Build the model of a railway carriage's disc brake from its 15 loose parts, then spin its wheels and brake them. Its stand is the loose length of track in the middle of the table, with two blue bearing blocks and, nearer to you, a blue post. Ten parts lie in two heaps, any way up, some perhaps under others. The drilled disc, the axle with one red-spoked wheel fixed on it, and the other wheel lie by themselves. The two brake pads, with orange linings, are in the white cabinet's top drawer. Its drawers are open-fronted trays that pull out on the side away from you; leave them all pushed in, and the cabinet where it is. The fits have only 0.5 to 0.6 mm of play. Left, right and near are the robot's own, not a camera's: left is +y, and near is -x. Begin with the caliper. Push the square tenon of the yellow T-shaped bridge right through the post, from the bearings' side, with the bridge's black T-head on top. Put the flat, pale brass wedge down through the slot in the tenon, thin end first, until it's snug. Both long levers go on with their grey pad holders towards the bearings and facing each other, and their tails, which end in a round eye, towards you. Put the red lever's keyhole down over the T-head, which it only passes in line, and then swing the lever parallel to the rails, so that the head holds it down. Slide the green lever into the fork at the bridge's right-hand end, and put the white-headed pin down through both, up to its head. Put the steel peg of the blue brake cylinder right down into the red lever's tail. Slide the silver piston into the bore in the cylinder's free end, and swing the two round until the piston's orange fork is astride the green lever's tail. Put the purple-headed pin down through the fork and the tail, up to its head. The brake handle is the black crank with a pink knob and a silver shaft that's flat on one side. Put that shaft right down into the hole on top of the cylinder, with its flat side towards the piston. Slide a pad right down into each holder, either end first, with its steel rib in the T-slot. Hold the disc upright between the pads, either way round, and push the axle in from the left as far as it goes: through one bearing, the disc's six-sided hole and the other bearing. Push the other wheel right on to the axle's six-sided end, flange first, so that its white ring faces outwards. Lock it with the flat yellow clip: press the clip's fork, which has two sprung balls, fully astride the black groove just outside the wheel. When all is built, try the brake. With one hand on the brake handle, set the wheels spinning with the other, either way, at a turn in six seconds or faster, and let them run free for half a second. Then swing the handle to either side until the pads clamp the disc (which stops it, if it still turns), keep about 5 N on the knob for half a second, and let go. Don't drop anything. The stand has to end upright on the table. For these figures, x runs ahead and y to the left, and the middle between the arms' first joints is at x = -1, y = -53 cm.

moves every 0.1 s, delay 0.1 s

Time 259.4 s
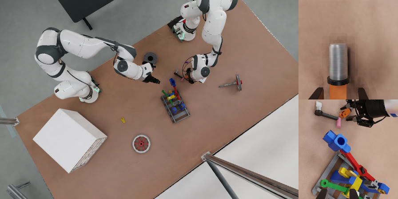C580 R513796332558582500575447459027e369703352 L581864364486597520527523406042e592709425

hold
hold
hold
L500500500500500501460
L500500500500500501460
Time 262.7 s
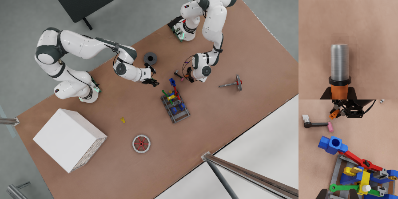C580 R512798330561579505550467420027e370702351 L580855364485597521524525406019e590705433

R499514496553545500500 L477425502491520501490
R500516498555545502500 L463439505488532501490
R500518499557545504500 L453455510486542501490
R501519500558544506500 L442475512484552500490
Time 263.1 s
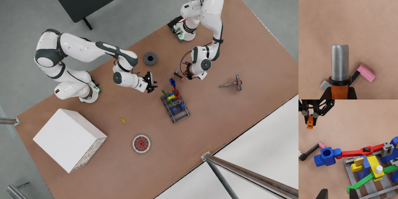C580 R511800327565574513503515401027e371701346 L570835364488598515496515401019e584699449

R501518502559542507500 L435488513482559499490
R501517502559541508500 L433499510482562497490
R500516502559540510500 L433504509482563495490
R500516502560540511500 L443509505485557494490
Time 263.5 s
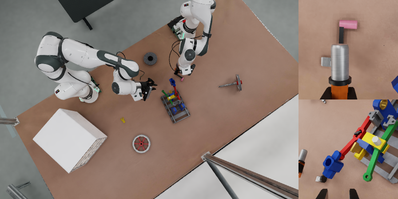C580 R509805324569568526455567441027e374699339 L546834369496600503433500426019e578697458

R500515502560539512500 L451512502487550493490
R501515502560538514500 L467516496490536494490
R501515501561536515500 L476521492493525496490
R502515500561535517500 L486523488496514499490
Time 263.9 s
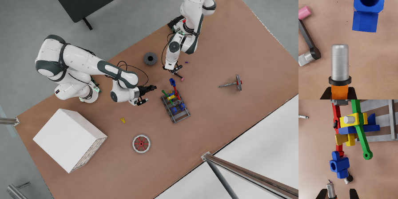C580 R508808323571562534434575500027e377698334 L537836371502600495411500453019e576697458

R502515499562534517500 L491524486498508500490
R502515499562533519500 L493520486498505501490
R502516499562532520500 L495516486498503501490
R503515497562531521500 L495511486
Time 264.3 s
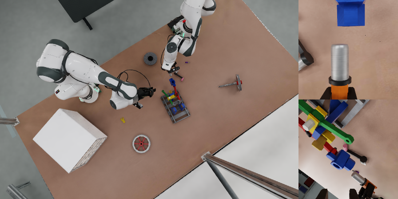C580 R506812322572553545434533567027e381697326 L536842371502600494409500460019e576698453

R504515496562530522500 L495506487
R504513495557527521500 L494504487
R505512494552524519500 L494503487
R505510494541518514500 L494502487
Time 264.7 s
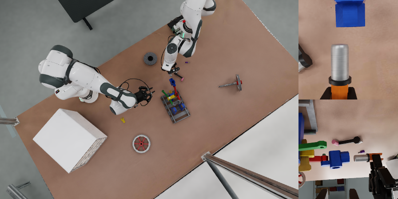C580 R505815321573545551452481585027e385698319 L537843371502600494408500460019e576699451

R506507495532513510500 L494502488
R506504496520509505500 L494503490
R507502498512505501500 L494503493
R508500499507503499500 L495502496
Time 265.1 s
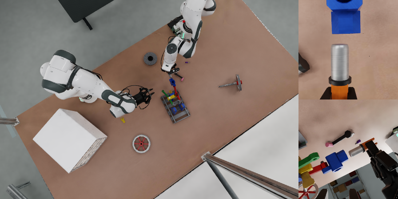C580 R505818320573541554464457583027e388698315 L536843368502600492408499460019e577699450

R508499499505503498500 L497501498
R508499498504502498500
R508499498504502497500
R507500498504502498500 L500498502
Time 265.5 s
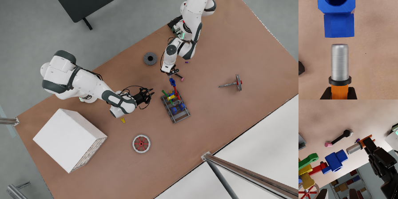C580 R505817321574539554464455582027e388699314 L535844367501600493408498460019e577699447

R506501498502502498500 L501498502
R504501498 L501498501
R503501499 L502498501
R501500499 L502498501
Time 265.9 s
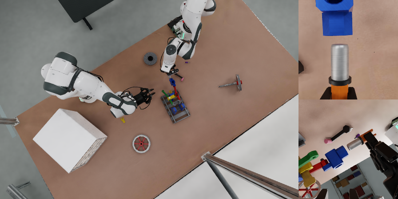C580 R507817320575538554465453581027e389699312 L535844367501600493408498460019e577699447

L502498501
L502498501
L502498501
L502498501
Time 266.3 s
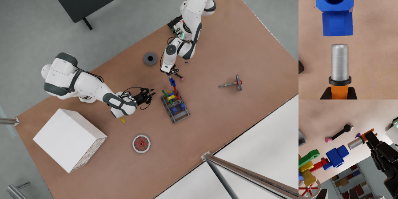C580 R507817320576537554465454581027e390699312 L535844367501600493408498460019e577699448

L502498501
L502498501
L502498501
L502498501
L502499502
L502500502
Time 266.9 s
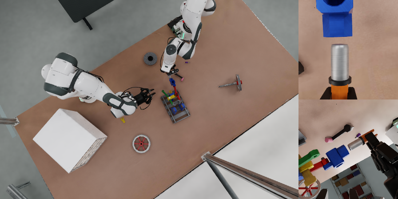C580 R507817320576537554465454581027e390699312 L535843367501600492408498460019e577699448

L502500502
L501501502
hold
hold
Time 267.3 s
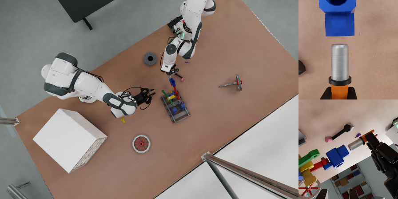C580 R507817320576537554465454581027e390699312 L535843368502600492408498460019e577699448

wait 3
L499499498500499500490
L499499496499499499490
L499499494498498499490
L499499491497498499490
L499499491
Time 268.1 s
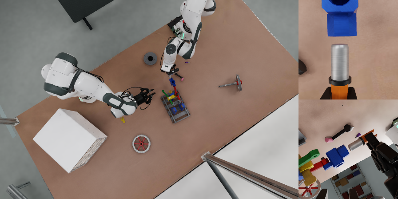C580 R507817320576538554465454582027e390699312 L536843367503600491409499458019e577699448

L498499491
L498499491
L497499491
L497499492
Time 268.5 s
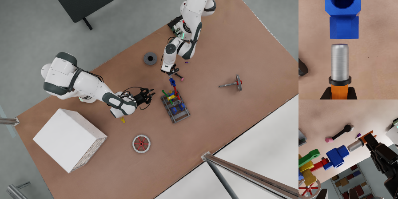C580 R507817320576538553465454582027e389699312 L536843367504599491409499458019e577699448

L496499492
L496499493
L497500494
L497501496
